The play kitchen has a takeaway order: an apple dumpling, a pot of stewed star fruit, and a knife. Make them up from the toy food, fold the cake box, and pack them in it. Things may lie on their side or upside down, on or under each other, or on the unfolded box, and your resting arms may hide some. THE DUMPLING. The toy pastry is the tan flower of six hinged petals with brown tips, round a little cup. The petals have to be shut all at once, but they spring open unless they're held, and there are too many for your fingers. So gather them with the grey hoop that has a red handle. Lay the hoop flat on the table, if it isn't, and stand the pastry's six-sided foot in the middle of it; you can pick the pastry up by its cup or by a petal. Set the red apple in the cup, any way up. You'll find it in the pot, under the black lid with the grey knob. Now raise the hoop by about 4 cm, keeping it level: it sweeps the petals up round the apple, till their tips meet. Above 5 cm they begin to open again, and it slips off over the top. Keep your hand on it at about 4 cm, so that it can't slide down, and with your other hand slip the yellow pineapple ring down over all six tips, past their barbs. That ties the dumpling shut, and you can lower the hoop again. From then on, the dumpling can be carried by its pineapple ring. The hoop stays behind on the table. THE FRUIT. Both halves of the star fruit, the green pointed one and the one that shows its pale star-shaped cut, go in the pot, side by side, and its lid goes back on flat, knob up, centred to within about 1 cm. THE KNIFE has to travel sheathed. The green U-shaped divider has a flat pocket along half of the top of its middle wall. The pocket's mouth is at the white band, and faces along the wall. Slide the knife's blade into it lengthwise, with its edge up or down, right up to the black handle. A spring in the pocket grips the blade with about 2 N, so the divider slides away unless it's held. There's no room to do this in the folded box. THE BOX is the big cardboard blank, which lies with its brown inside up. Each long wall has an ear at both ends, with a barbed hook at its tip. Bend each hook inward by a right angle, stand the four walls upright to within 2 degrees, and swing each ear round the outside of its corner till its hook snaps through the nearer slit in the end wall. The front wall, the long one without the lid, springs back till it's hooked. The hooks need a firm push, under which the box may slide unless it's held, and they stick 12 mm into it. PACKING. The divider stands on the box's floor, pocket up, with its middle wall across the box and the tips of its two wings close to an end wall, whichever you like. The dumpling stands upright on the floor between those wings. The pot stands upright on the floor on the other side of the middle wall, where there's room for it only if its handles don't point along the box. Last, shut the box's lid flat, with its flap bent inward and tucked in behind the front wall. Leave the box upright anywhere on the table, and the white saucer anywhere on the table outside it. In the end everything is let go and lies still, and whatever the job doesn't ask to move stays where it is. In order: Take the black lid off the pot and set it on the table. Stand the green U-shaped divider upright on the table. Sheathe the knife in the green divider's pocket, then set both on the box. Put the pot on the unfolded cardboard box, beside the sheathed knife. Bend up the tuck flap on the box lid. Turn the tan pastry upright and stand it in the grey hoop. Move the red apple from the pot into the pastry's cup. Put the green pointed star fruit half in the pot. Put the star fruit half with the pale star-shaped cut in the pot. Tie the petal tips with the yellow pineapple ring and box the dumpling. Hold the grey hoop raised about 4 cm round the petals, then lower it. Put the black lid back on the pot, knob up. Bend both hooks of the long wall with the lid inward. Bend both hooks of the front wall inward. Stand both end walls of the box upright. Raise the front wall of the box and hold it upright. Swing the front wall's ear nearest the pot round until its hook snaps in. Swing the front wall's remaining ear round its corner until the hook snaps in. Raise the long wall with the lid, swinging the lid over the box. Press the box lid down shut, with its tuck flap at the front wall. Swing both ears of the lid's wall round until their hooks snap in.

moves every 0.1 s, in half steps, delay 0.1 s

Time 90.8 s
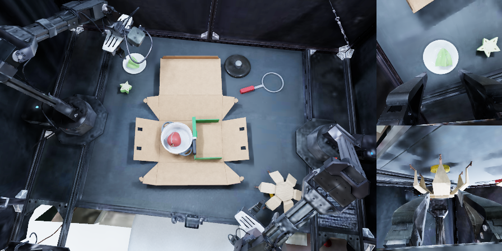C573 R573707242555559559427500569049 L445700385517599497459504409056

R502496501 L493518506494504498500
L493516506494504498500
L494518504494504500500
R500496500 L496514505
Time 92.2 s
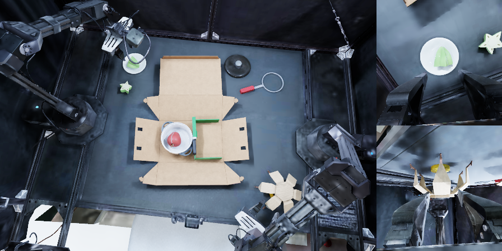C573 R573707242555559559427500568049 L444704385517598492456501410056

hold
R506510502500498500500
R508518507
R512524509
R513526511
R508518507
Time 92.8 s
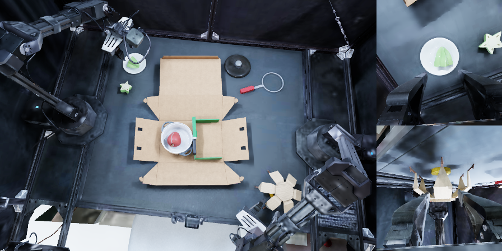C573 R575710243554559559427500568049 L444704385517598492456501410056

R505510504
R501504503500500500460
R502502501500500500460
R502502501500500500464
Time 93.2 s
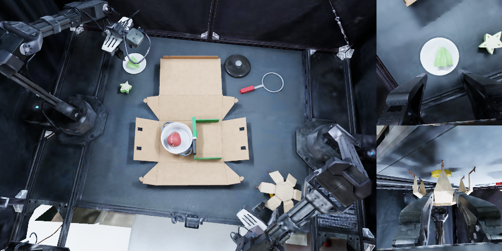C573 R575711244554559559426500568034 L444704385517598492456501410056

R502502501500498500468
R502502501500500500468
R502502501500500500468
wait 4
R506464507496500505490
R513430516493500508490
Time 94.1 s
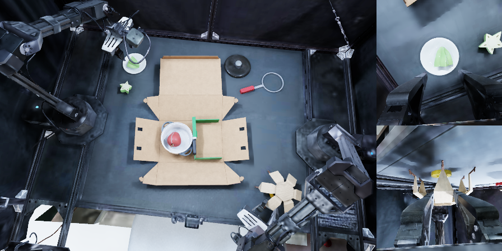C573 R576711244554560559426499567033 L444704385517598492456501410056

R518422520481500516490
R520434525474500524490
R520448525468500528490
R521454528467500530490
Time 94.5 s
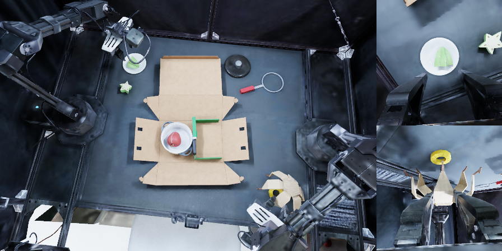C573 R579698247546573551426499567033 L444704385517598492456501410056

R524460531468500528490
R526464534468500528490
R527470536468500528490
R527474536468502528490
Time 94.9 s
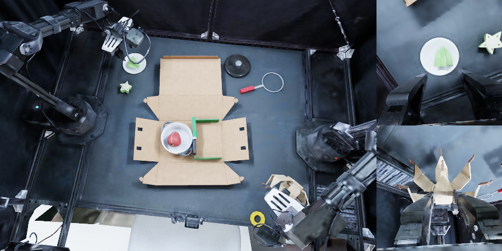C573 R585689253528591532426499567033 L444704385517598492456501410056

R526478538466502527490
R528480539468502526490
R528486539468502526490
R530490539468500526490
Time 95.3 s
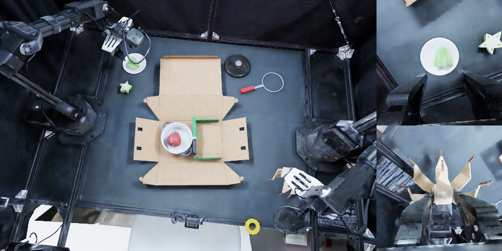C573 R590684258512598514426500567033 L444704385517598492456501410056

R501480535476514523490
R472470532484530519490
R456462530489540517490
R450458530490544515490
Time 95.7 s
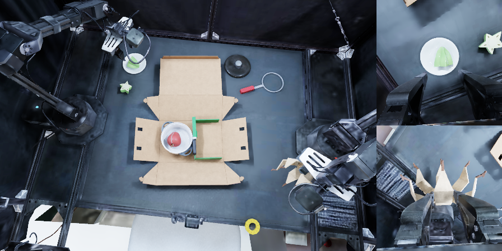C573 R591678265497600498433499574033 L444704385517598492456501410056

R448456529490544515490
R447456531492544516490
R450460534493544517490
R453466538495544518490
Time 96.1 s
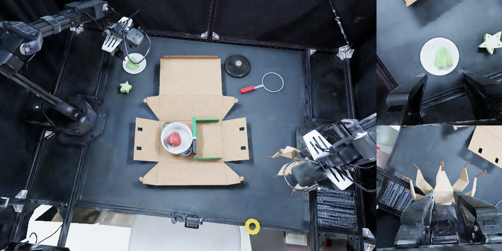C573 R584670272484599494457498590033 L444704385517598492456501410056

R454472540498546516490
R456476541498546516490
R459482544501546515490
R460486547501544513490
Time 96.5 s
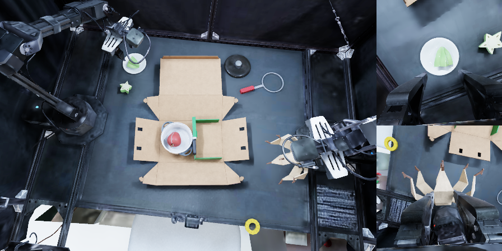C573 R580666279474596498480497598033 L444704385517598492456501410056

R464492548504546512490
R465496553504546512490
R468500554506546511490
R468502554506546511490
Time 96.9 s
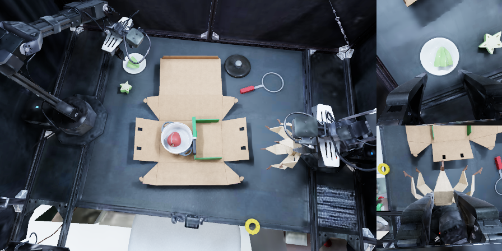C573 R576663288465593506508496600033 L444704385517598492456501410056

R468502554506546511490
R470504555507544509490
R471504558507546509490
R473504558507546509490
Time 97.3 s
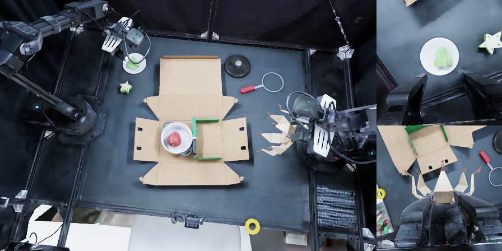C573 R574662297460590518535497594033 L444704385517598492456501410056

R475504559509546510490
R477506560512546509490
R479508560514544508490
R483512560515544506490
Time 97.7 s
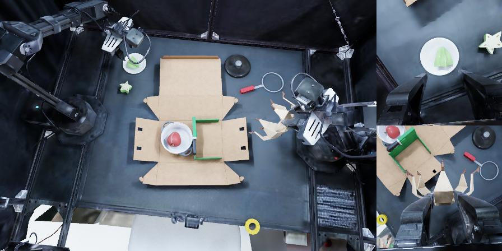C573 R572661307460586532560498580033 L444704385517598492456501410056

R487514561516544504490
R491514563518544503490
R494518564521546502490
R497518563521544502490
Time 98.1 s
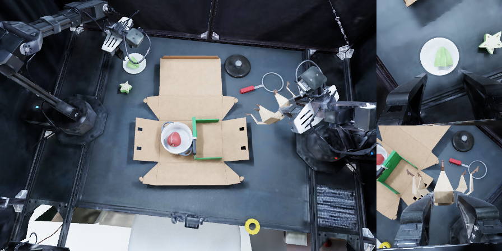C573 R573661317465581548580498561033 L444704385517598492456501410056

R501520563522544500490
R505520564524544499490
R508522563525544497490
R508520561525544497490
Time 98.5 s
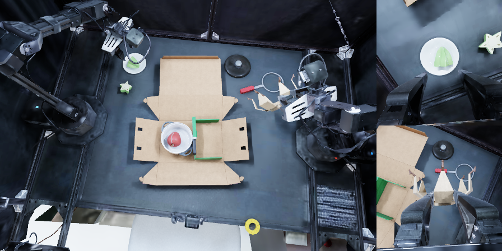C573 R575664326477574563593497537033 L444704385517598492456501410056

R510520564525544497490
R510520564525542497490
R511520565526544495490
R514520563526544495490
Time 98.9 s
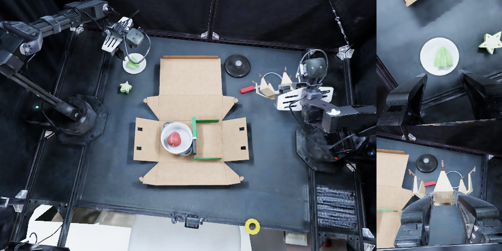C573 R580667337497565576600497507033 L444704385517598492456501410056

R514520563526544495490
R514524563526542495490
R516528564524542492490
R518532563525542490490
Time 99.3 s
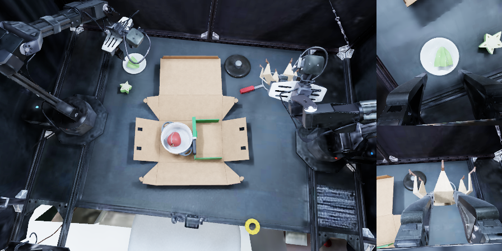C573 R584670347517555582598499480033 L444704385517598492456501410056

R520538564526542489490
R522544564525542486490
R522550560523540485490
R520548555519534484490
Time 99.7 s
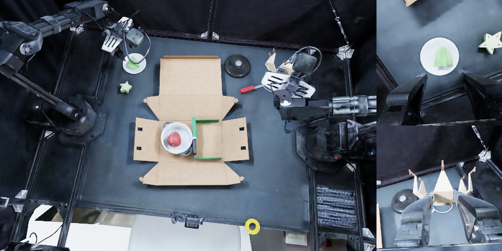C573 R588675355537545581591501458033 L444704385517598492456501410056

R514542546517526485490
R507526533511516489490
R503522527510514491490
R503520527510514491490
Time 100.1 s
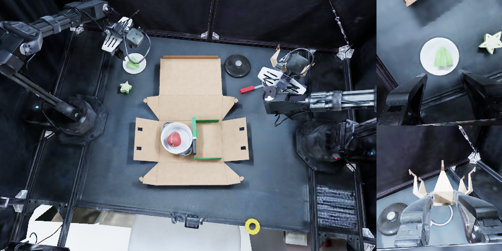C573 R592681361551538577584500445033 L444704385517598492456501410056

R503520527511512489490
R503518525508512490490
R502516522507510492490
R502516522507510492490
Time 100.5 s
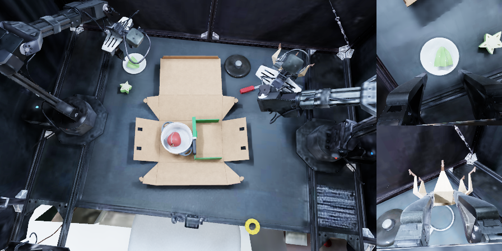C573 R593684363557534575579500439033 L444704385517598492456501410056

R502516522507510492490
R500516522507508492490
R500512517507506492490
R501508513505504493490
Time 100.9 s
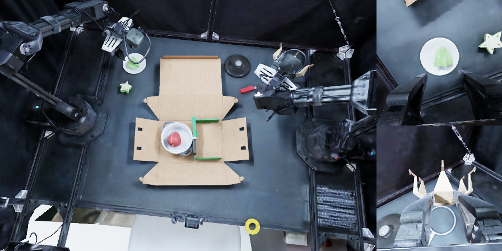C573 R594686365561532573577500436033 L444704385517598492456501410056

R498506512502502494490
R498504512504502495490
R498504512504502495490
R498504510502502494490
R498504510502500494490
R498506510502500494490
R498506510502502494490
R498504510502502494490
R496504509502500494490
R496504509502500494490
R496504509502500494490
R498506510502502494490
R496506509503500493490
R496506509503500493490
R498504510502500494490
R496504509502500494490
R498504510502502494490
R496504509502500494490
R496504509502500494490
R499504508502502494490
R498504510502502494490
R496504509502500494490
R496504509502500494490
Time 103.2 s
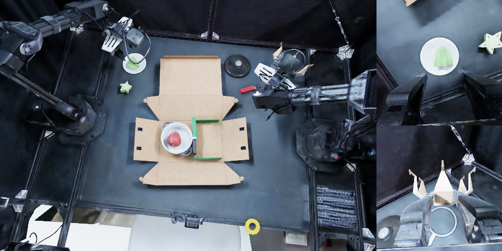C573 R594686366561531573576501435033 L444704385517598492456501410056

R499504508502502494490
R495528509502502494490
R489550506502500494490
R484564507502500494490
R483570504500500494490
R490564505500500494490
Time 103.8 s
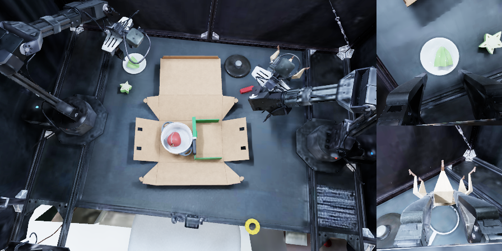C573 R593693366562530572576501435033 L444704385517598492456501410056

R492556503
R488544498
R485536490502498494490
R480530486
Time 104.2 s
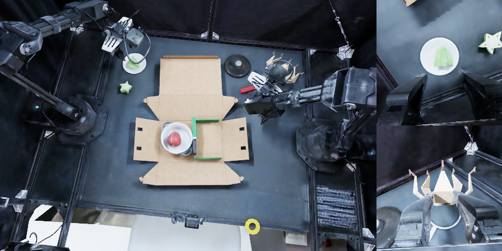C573 R591701365562530572576501434033 L444704385517598492456501410056

R482530485
R485534488
R489532489
R491526495500502494490
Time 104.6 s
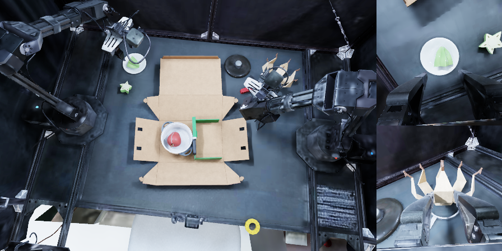C573 R588705362562530573576501435033 L444704385517598492456501410056

R495524496
R496524499
R496526499
R498522499
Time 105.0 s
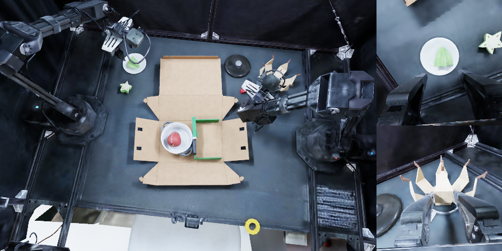C573 R587708361562530572576501435033 L444704385517598492456501410056

R497522501
R497524501
R497524501
R501518503
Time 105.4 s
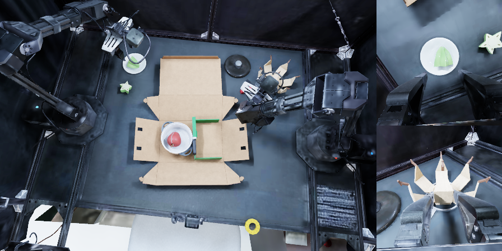C573 R587710360562530572576500435033 L444704385517598492456501410056

R501514503
R501512503
R501512503
R501512503
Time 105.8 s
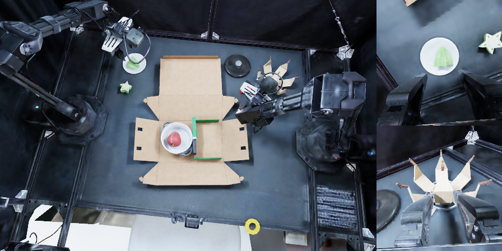C573 R587711360562530572576501435033 L444704385517598492456501410056

R501512503
R501510503
R500510504
R500510504
R501510503
R501510503
R500510504
R500510504
R501510503
R501510503
R500510504
R500510504
R501510503
R500510504
R500510504
R500510504
R501510503
R501512503
R501508503
R500506504
R503506503
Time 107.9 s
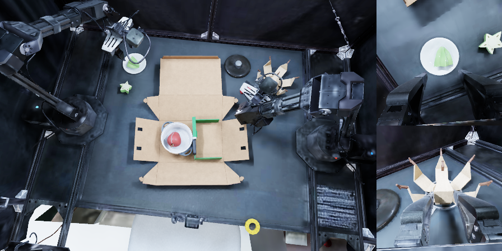C573 R587711360563529572576500435033 L444704385517598492456501410056

R501506503
R507508505
R510512506
R509512505
R509510505
R507510505500500496518
R507510505500500496518
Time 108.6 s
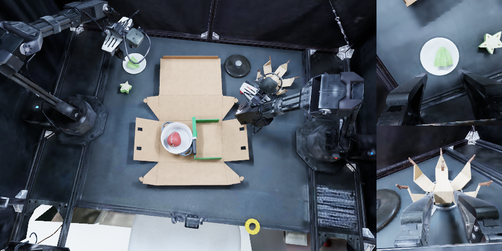C573 R587711360562529573576501435034 L444704385517598492456501410056

R509508504501500496515
R511508504
R509508504
R510508502
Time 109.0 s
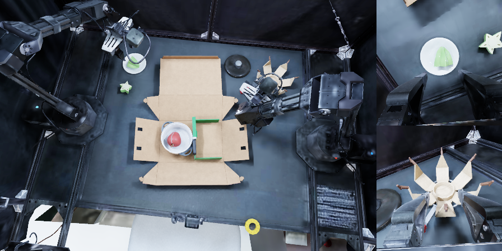C573 R586711361562529573576501435049 L444704385517598492456501410056

R510508502
R510508502
R512508502
R504480495
R496452488
R485434477490496505500
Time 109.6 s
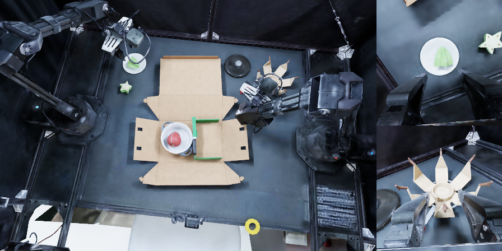C573 R587710360563528573576500435049 L444704385517598492456501410056

R474428466482488512500
R468432462473484520500
R469442458470482523500
R471446459467482524500
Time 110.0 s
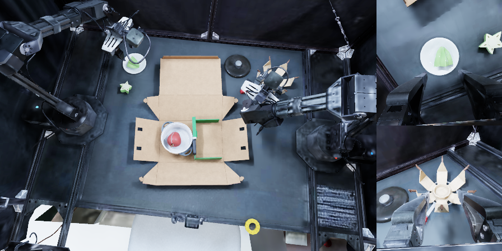C573 R583699355555542572580498440049 L444704385517598492456501410056

R469448458469482524500
R451456460473478513513
R432462461478472507513
R446478473487478501507
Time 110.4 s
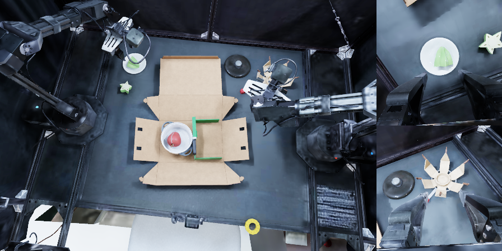C573 R577691347542560568587496450057 L444704385517598492456501410056

R442488473489478502500
R432492470487474499500
R436496471487474499500
R433500468486472499500
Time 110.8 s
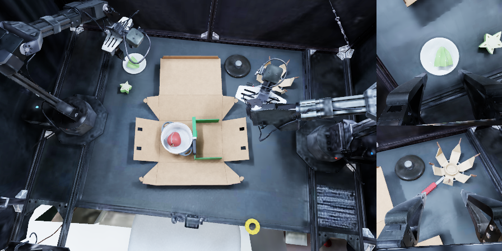C573 R567689342532566568593493464061 L444704385517598492456501410056

R426502465484470498500
R434500470488474498500
R431500467488474498500
R424500464486470499500
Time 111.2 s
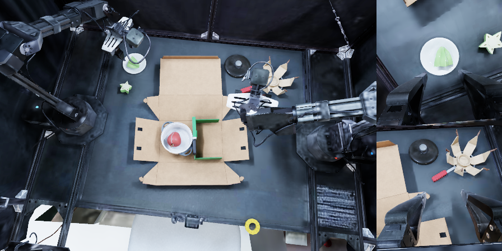C573 R557689337522572566597489480061 L444704385517598492456501410056

R433502468487474499500
R431500467486472499500
R426500463484470498500
R435500468487474499500
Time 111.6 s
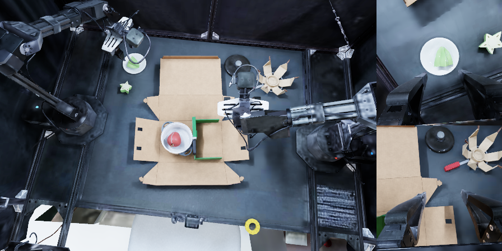C573 R547689331513577562599485497061 L444704385517598492456501410056

R431500467487474499500
R425500462484470498500
R433500468487474499500
R430498464487472501500
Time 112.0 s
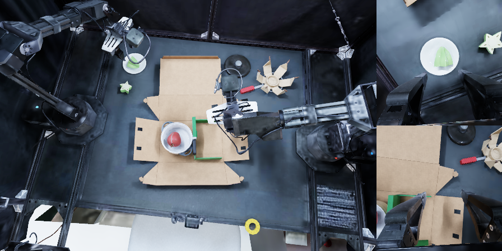C573 R536690325505583556598484514061 L444704385517598492456501410056

R423498461483470500500
R433498468487474501500
R432496465487474501500
R423496460485470501500
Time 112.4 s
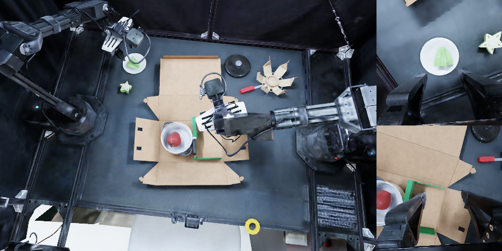C573 R526690319498588548594485531061 L444704385517598492456501410056

R432494465487474501500
R430494464485474501500
R423494460482470502500
R435494468487476501500
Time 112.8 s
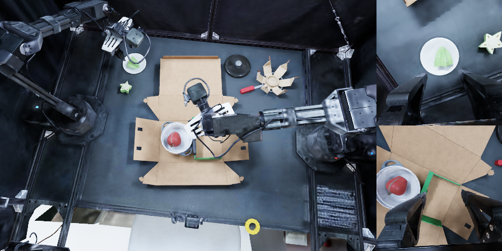C573 R515690313493592539587487548061 L444704385517598492456501410056

R432492470487476501500
R426492465485472501500
R435492468486476503500
R434492472484476502500
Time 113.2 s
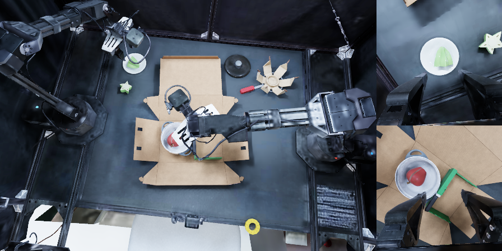C573 R505691306489595528577490563061 L444704385517598492456501410056

R431492469484474502500
R437492474487476501500
R454504486490482503500
R470514495492488503500
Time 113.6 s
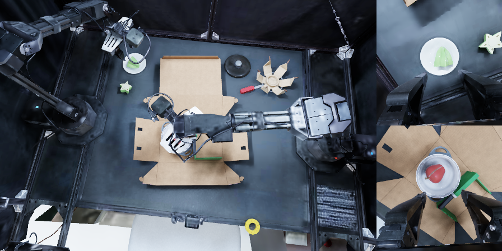C573 R495692300487598518567495574061 L444704385517598492456501410056

R476516501494492504500
R478514502496494505500
R480510501497494503500
R482506502498494506500
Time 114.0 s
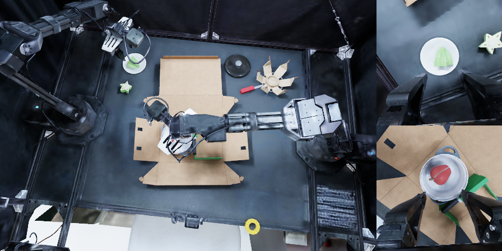C573 R493696298488598514563496578061 L444704385517598492456501410056

R482506502498494506500
R484506502499494504500
R488510504
R487504506499496504500
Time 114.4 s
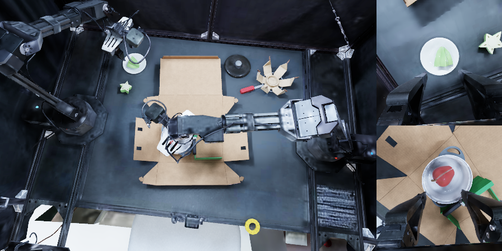C573 R492700298488598513560497580061 L444704385517598492456501410056

R487496506
R489494506
R489494506
R489494506
